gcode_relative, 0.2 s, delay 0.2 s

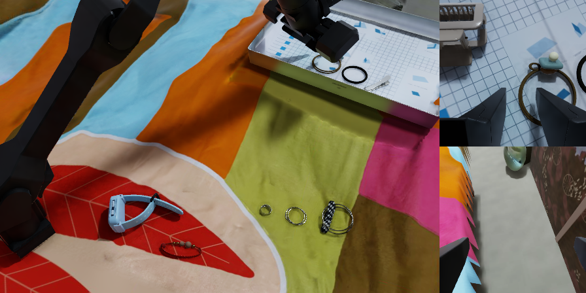R 357 -470 293, 76 2 -65, 3 -100 0, 86. L 565 312 150, 53 -15 -83, -27 -96 0, 24. Camera -42 31 549, 52 45 -72, 66 -75 0

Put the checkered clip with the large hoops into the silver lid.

T2 G91 G1 X-40.0 Y-26.0 Z33.5 A-4.4 B2.7 C3.5 S25.0
